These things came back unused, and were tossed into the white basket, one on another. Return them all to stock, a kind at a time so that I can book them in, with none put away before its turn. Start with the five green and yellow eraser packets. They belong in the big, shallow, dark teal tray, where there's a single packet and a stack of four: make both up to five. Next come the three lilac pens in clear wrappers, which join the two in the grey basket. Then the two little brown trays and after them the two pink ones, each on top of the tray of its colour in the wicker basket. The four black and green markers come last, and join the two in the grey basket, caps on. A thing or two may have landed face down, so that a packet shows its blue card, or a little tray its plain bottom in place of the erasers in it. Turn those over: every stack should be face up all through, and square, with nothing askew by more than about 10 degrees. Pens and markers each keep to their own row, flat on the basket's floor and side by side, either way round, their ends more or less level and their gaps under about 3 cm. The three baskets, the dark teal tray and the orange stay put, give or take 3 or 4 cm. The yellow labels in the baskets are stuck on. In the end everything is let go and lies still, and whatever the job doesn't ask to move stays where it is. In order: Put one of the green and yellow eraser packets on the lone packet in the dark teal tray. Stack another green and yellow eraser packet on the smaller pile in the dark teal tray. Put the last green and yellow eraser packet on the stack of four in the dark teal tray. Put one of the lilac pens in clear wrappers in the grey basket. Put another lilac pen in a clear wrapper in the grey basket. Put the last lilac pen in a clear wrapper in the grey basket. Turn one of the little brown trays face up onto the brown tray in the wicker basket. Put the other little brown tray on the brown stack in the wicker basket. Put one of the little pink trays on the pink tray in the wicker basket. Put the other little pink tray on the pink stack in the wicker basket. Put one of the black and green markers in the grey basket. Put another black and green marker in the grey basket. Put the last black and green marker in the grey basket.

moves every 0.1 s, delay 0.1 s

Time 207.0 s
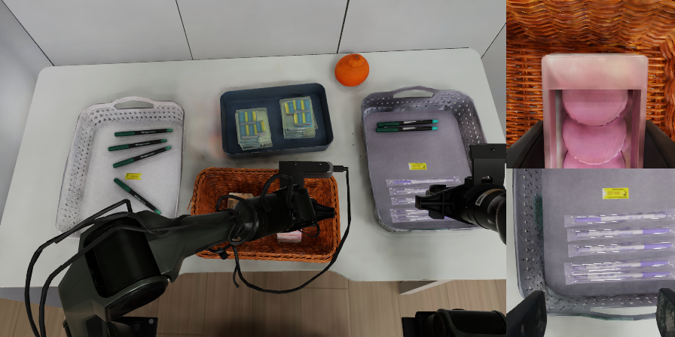C566 R576669310500589546600502496064 L507697312500597526600501496050

L501504499500501500504
hold
hold
L500502499500500501490
hold
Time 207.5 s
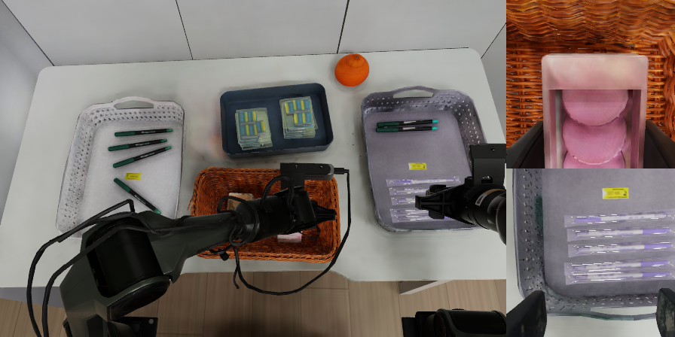C566 R576669310500589546600502496064 L507698312501597526600501495050

L500501499500500500504
L499501500
L499501500
L499501500500500500515
L499501500500500500515
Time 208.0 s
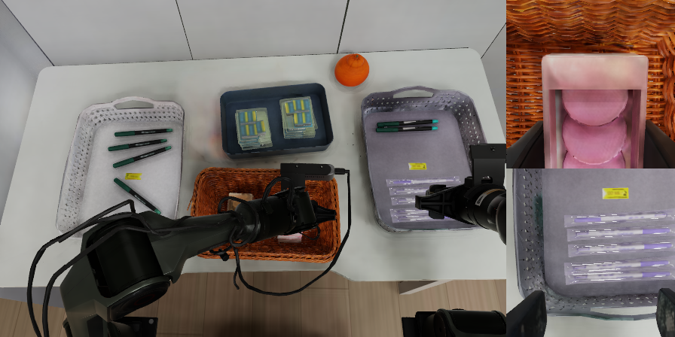C566 R576669310500589546600502496064 L508698312501596526600501495053

L499500500500500500510
L501498501
L501497501
L501497501
L501497501
L501495501
L501492501
L500485501
L499477501
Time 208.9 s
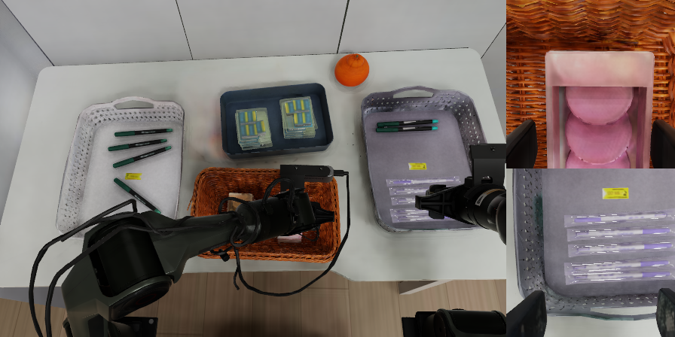C566 R576669310500589546600502496064 L507699312500597526600501495065

L489472504499498500500
L479471506497496500500
L467476508495494501500
L459482510495492501500
L456487509494492502500
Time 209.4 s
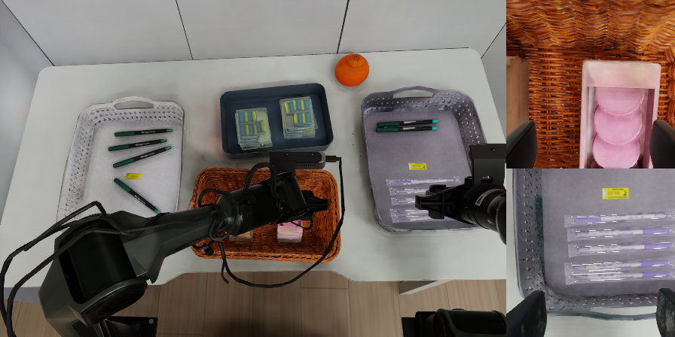C566 R576669310500589546600502496064 L502689314501597525600500499065

L455492509494492502472
L455494508493491501472
L455495508493490501484
L454496508493490501500
L455497507493489501500
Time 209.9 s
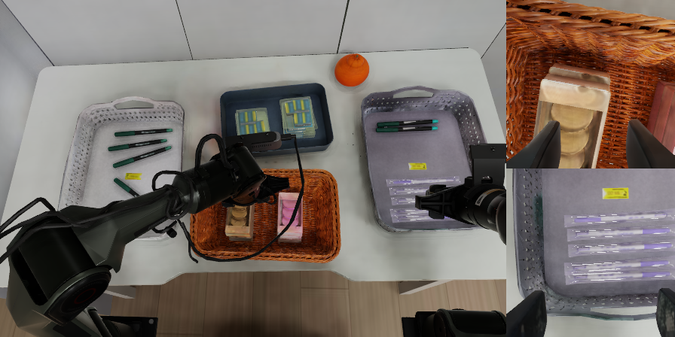C566 R576669310500589546600502496064 L484686319497598518599501512037

L455499507492489500500
L455499507492488499500
L455499507493488499500
L455499506493487499500
L455499507493487498500
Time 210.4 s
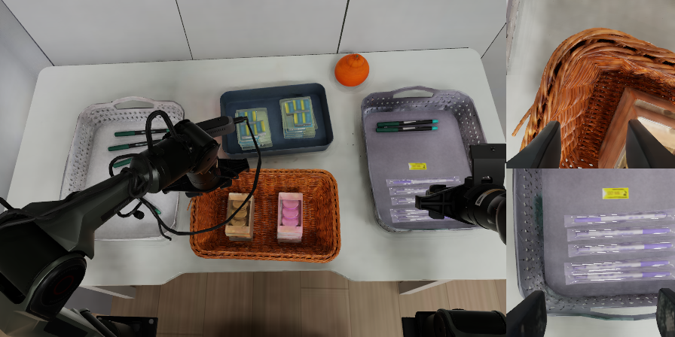C566 R576669310500589546600502496064 L465686324495599509596502529037

L456499506493486498500
L458499506494486497500
L458498506494486497500
L458498506495486496500
L459498506495486496500
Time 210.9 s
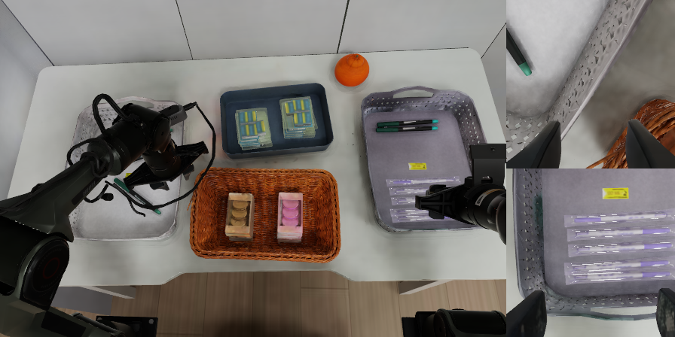C566 R576669310500589546600502496064 L447686328497600501587503548037

L460499508496486495500
L460500509496486495500
L461502510496487494500
L462509509494488494500
L463514508493488493500
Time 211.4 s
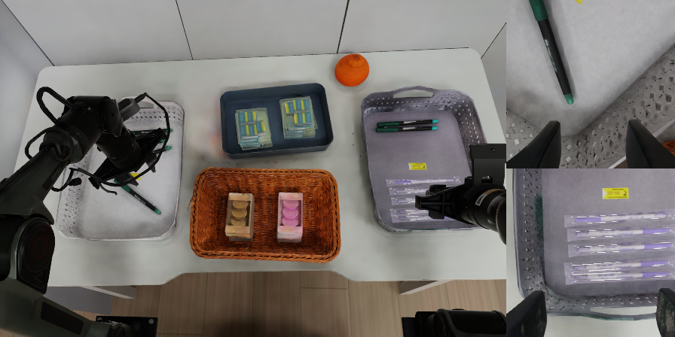C566 R576669310500589546600502496064 L429687332503600496576500565037

L465517508493489493500
L478512504495493495500
L483512503495495495500
L486513503495495495500
L486514503495495494500
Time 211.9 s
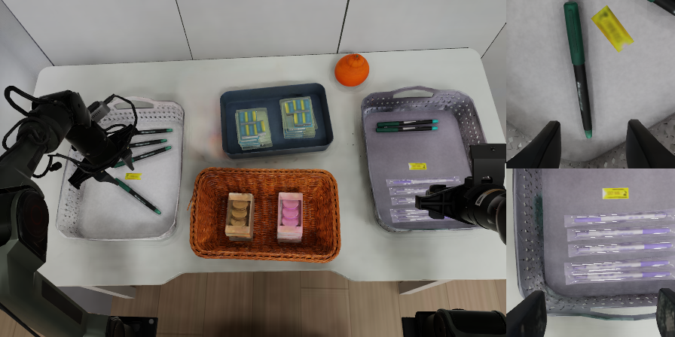C566 R576669310500589546600502496064 L417693335510599490567501575037

L486513502496495495500
L489511502496497496500
L492508501497498496500
L495506501497498496500
L496505500498498496500
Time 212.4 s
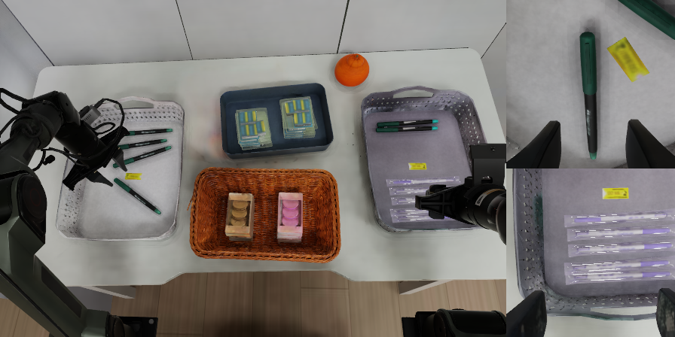C566 R576669310500589546600502496064 L411698336514598487562501578037

L496505500498498497500
L495506500498498497500
L495506501498498497500
L497504500498499497500
L500501500498500497500
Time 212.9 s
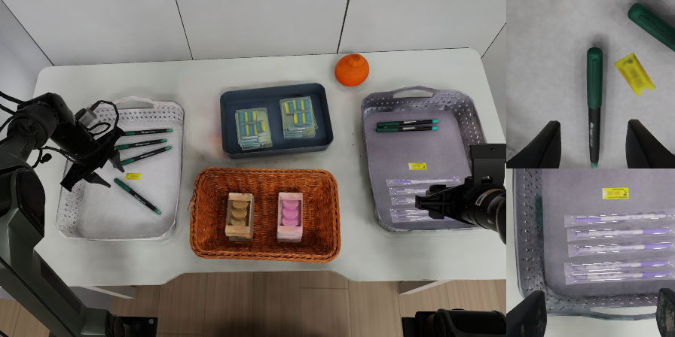C566 R576669310500589546600502496064 L409700337517598486560501580037

L502500499
L502499499
L502499498
L502500499
hold
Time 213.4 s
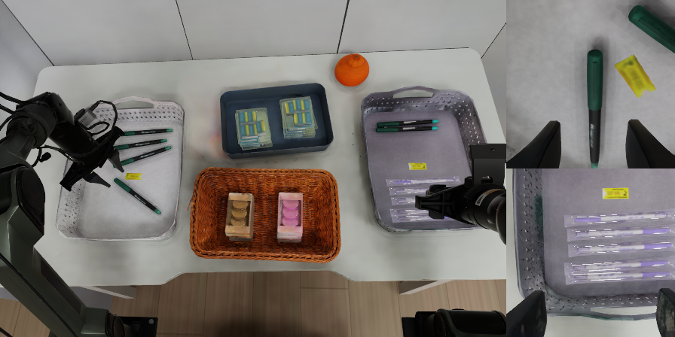C566 R576669310500589546600502496064 L409701337518597485560501580037

hold
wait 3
L500503499
L501506499
L503515498
L505523497
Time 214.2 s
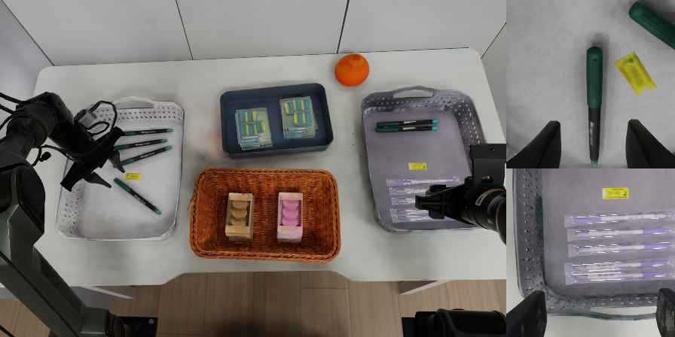C566 R576669310500589546600502496064 L409701336519597484560501580037

L505528496
L505528497
L504524499
L504521500
L503516501
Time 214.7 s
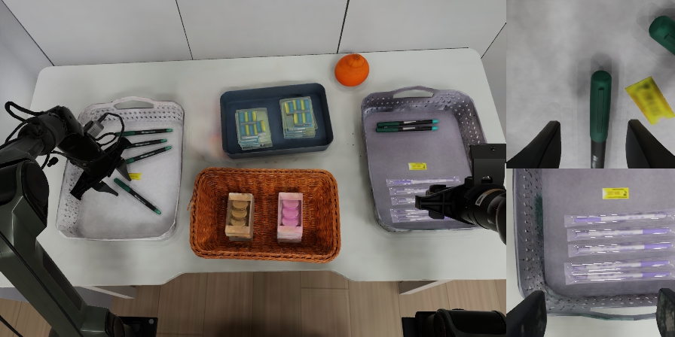C566 R576669310500589546600502496064 L410711335520597484559501580037

L503511500
L503507500
L503504500
L503503500
L503502500
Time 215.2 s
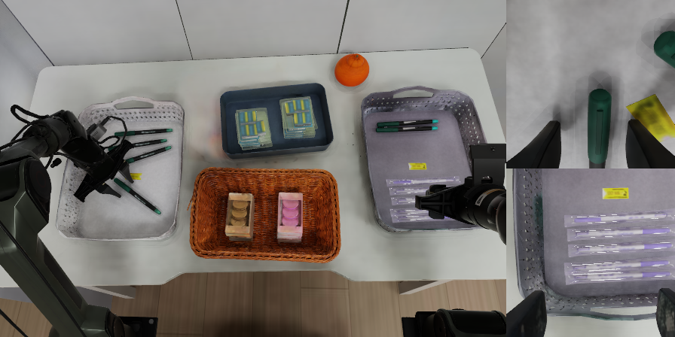C566 R576669310500589546600502496064 L410714335520597484559501580037

L503502500
L502502499
L501502499
hold
L500500500500500500471
L500500500500500500471
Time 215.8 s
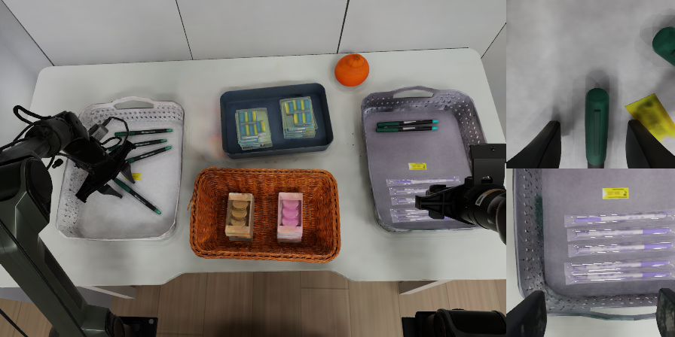C566 R576669310500589546600502496064 L410714335519597484560501580030

L500500500500500500484
L500500500500500500494
L500500500500500500494
L500500500500500500494
L500496500
L500492500
L500482500
L500473499
